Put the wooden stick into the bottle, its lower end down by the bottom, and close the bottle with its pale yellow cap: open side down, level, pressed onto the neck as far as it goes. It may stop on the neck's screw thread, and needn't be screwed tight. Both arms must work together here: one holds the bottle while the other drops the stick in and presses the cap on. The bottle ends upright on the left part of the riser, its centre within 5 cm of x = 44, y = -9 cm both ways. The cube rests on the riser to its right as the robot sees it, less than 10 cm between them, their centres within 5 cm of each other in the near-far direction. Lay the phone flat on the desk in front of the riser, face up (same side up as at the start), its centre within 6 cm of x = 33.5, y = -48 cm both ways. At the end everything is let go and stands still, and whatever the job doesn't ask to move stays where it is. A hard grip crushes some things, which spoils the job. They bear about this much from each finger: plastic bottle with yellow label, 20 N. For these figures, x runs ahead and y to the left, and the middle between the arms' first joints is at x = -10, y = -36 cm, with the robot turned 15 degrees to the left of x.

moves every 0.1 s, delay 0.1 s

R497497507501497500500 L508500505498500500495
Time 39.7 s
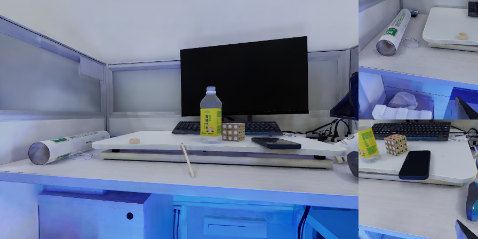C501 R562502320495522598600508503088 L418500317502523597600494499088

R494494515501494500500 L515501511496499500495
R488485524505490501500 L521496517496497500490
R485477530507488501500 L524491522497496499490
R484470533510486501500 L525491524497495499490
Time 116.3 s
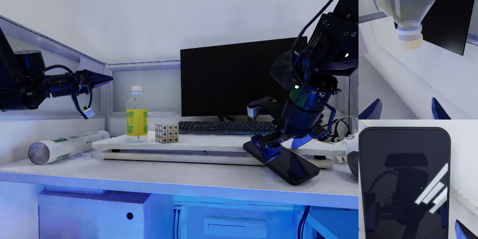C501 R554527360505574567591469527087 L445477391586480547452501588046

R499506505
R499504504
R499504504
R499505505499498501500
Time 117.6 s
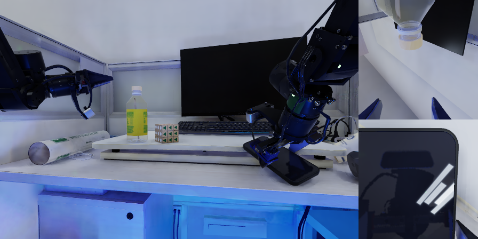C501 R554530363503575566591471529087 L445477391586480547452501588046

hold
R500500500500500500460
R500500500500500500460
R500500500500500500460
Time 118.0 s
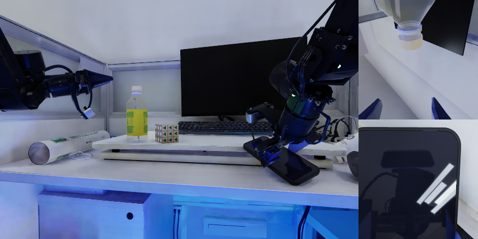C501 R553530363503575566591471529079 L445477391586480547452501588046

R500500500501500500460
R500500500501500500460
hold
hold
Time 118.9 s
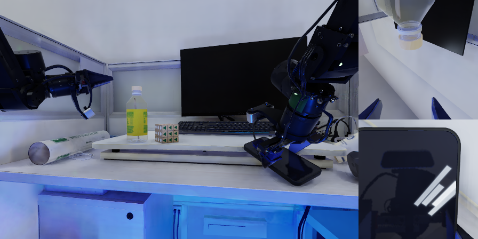C501 R553530362500577564590473533079 L445477391586480547452501588046

R494495496496484500490
R494497495496482500490
R493498495495481500490
R492498495495480500490
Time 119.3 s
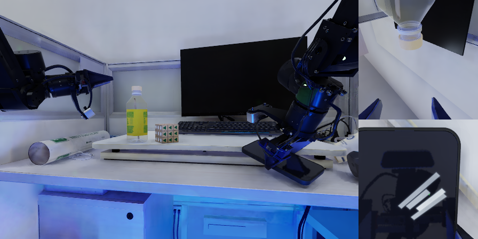C501 R552531358489582556583476551079 L445477391586480547452501588046

R492499494495480500490
R492502492493480500490
R492503492492480499490
R492505494490482498490
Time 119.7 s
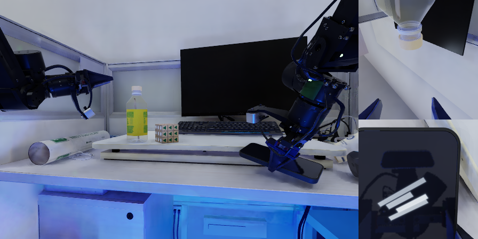C501 R550531356478586546568480570079 L445477391586480547452501588046

R492507494488483498490
R493508494487484497490
R493508492486485497490
R494508492488487498490
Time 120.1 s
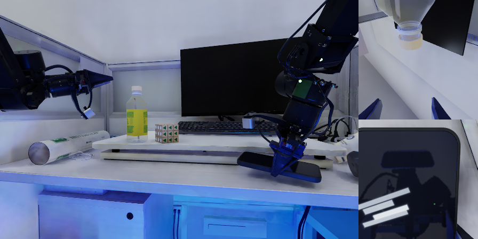C501 R549534354475593528552489585079 L445477391586480547452501588046

R494507492489489498490
R495505494492493499490
R496505496496496500490
R498506497497498500490
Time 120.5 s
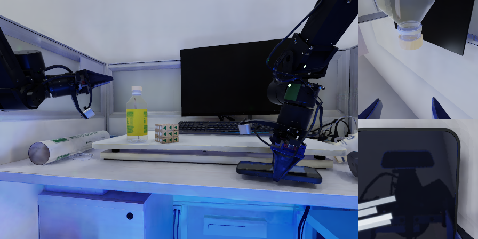C501 R547537353475596515542497591079 L445477391586480547452501588046

R498504498
R498503498
R497502499
R498501499
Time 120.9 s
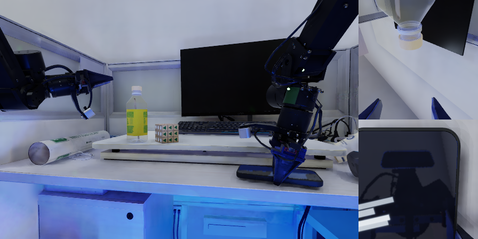C501 R547539352476596513541498591079 L445477391586480547452501588046

R498500499
R498500499
R498501499
R498501499
R498500499
R498500499
R498500499
R498500499
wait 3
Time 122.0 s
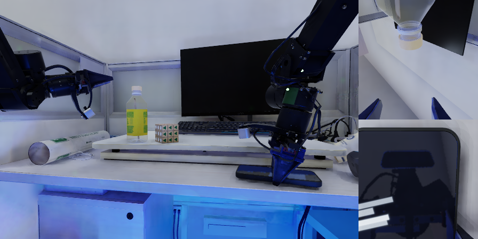C501 R547539352475596513541498591079 L445477391586480547452501588046

hold
hold
R500500499500500501514
R500500499500500500510
R500500500500500500508
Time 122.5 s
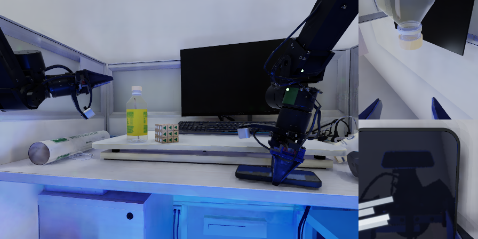C501 R547539352475596512541499591083 L445477391586480547452501588046

R502501500
R502501500
R502500500
R502500500
R502494500
R502488500
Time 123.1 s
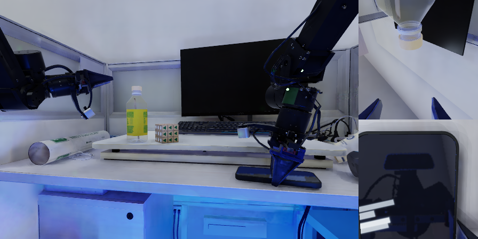C501 R546539352474596512541499591087 L445477391586480547452501588046

R501474500
R500464500
R501468499
R501478498
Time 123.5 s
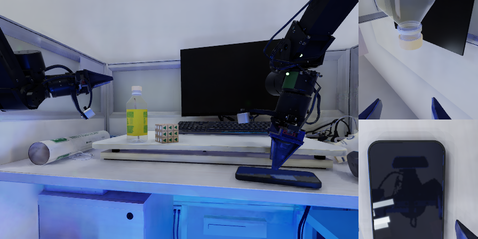C501 R546529353475596513541498591087 L445477391586480547452501588046

R501490497
R501495499
R500497500
R500497501
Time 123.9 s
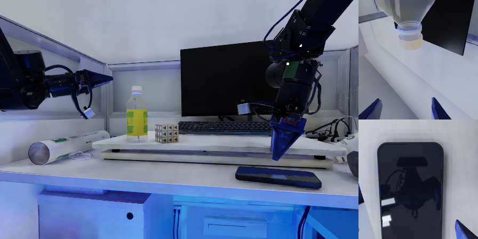C501 R546526352475596512540499591087 L445477391586480547452501588046

R501498501
R501498501
hold
hold
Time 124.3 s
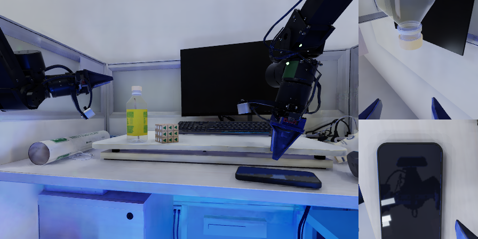C501 R546525352475596512540499591087 L445477391586480547452501588046

hold
hold
hold
hold
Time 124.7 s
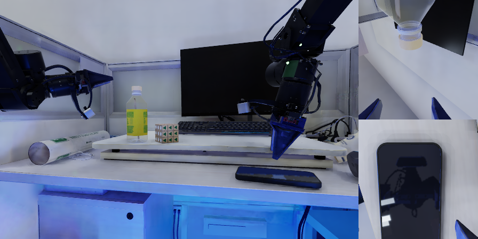C501 R547525352475596512540499591087 L445477391586480547452501588046

hold
hold
hold
hold
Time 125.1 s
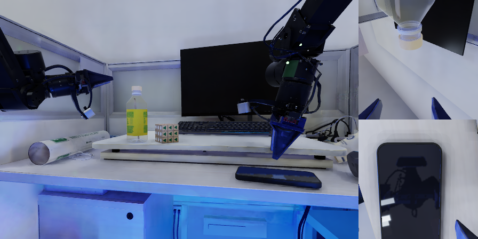C501 R547525352475596512540499591087 L445477391586480547452501588046

done
